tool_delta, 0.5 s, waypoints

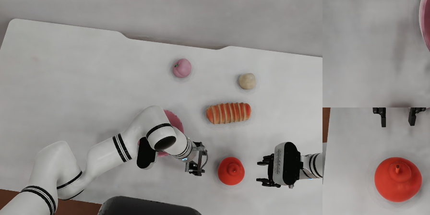R 293 980 134, -38 92 6, 14 0 99, 41. L 116 975 161, 38 92 -5, 14 0 99, 44. Camera 1062, 0 95 32, 100 0 0

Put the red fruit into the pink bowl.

R499498505500500500499 L498497507500500501499
